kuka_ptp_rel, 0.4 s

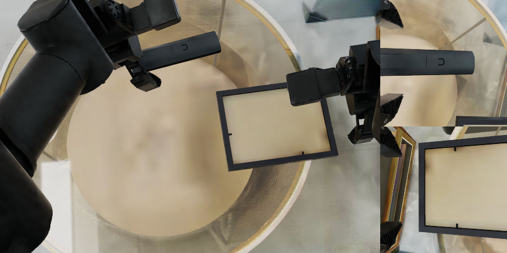R joints -43 -48 77 -98 20 52 62, 387 -286 26, 0 -9 -100, 100 0 0, 72. L joints -57 6 -75 -29 6 16 -47, 549 59 6, 11 -35 -93, -99 -14 -7, 69. Camera 160 39 920, 26 -4 -97, -14 -99 0

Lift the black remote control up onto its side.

R: GRIP(70.9)
L: PTP_REL {A1 -0.53, A2 -1.02, A3 -0.07, A4 2.18, A5 -0.01, A6 -1.08, A7 -0.62}
L: GRIP(29.2)
